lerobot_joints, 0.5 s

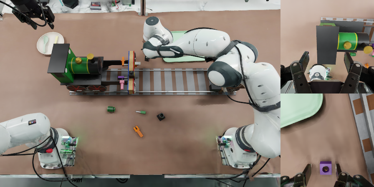R joints 36 55 6 -72 -7 130 150, 571 -28 18, 3 2 -100, -96 26 -2, 50. L joints 18 -22 -24 -114 -8 95 -4, 444 452 457, 0 0 -100, 3 -100 0, 70. Camera -92 21 1039, 35 1 -94, 0 -100 -1
{"right_j1.pos": 36.1, "right_j2.pos": 55.5, "right_j3.pos": 6.0, "right_j4.pos": -71.9, "right_j5.pos": -6.6, "right_j6.pos": 130.1, "right_j7.pos": 150.3, "right_grip.pos": 59, "left_j1.pos": 17.8, "left_j2.pos": -22.1, "left_j3.pos": -23.8, "left_j4.pos": -114.3, "left_j5.pos": -8.2, "left_j6.pos": 95.1, "left_j7.pos": -4.5, "left_grip.pos": 82}

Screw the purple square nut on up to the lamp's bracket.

{"right_j1.pos": 36.3, "right_j2.pos": 56.3, "right_j3.pos": 5.8, "right_j4.pos": -70.7, "right_j5.pos": -6.2, "right_j6.pos": 129.5, "right_j7.pos": 150.6, "right_grip.pos": 58, "left_j1.pos": 17.8, "left_j2.pos": -22.1, "left_j3.pos": -23.8, "left_j4.pos": -114.3, "left_j5.pos": -8.2, "left_j6.pos": 95.1, "left_j7.pos": -4.5, "left_grip.pos": 82}
